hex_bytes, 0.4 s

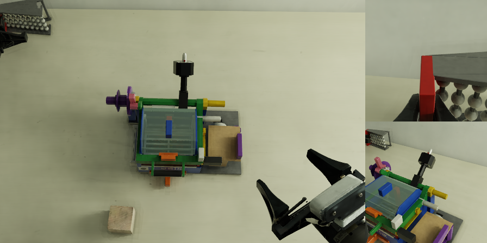R 193 578 178, -49 32 81, 85 0 52, 99. L -452 801 644, -11 26 96, 99 0 11, 9. Camera 849, 3 91 42, 100 -4 0

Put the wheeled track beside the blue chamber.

80080080080080080001287B7FB7DD80C8227EDFFF
